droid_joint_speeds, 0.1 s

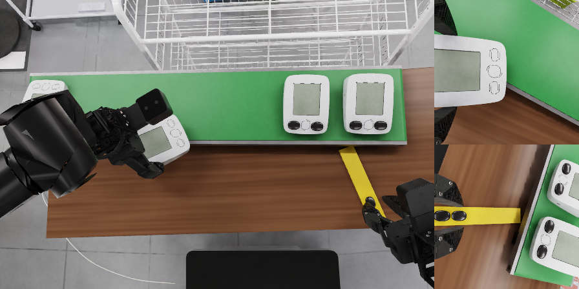R joints -53 -82 94 -134 -95 24 -38, 330 -251 89, 45 15 -88, 32 -95 0, 31. L joints -84 50 -100 -102 55 63 -27, 465 219 116, 9 -18 -98, -90 -44 0, 96. Camera 309 -12 905, 19 11 -98, -2 -99 -12

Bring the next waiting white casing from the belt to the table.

[-0.01, 0.00, 0.00, 0.01, 0.00, 0.01, 0.01, 0.69, -0.29, -0.18, -0.62, -0.25, -1.00, -0.92, -0.86, 0.13]
